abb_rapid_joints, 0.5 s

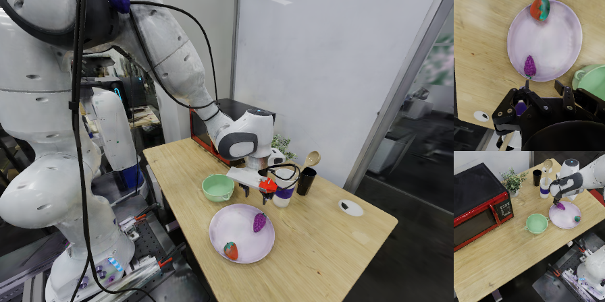R joints -24 9 1 -138 1 151 -39, 470 -208 114, 4 -3 -100, -22 97 -4, 68. Camera 67 -484 606, 58 64 -51, 74 -68 0
MoveAbsJ [-24.3,8.8,0.7,-138.0,0.9,151.3,-39.0], vmax, fine, tool0;
g_MoveTo 68.4;

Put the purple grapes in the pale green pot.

MoveAbsJ [-25.7,15.2,-1.2,-133.1,2.8,149.8,-45.1], vmax, fine, tool0;
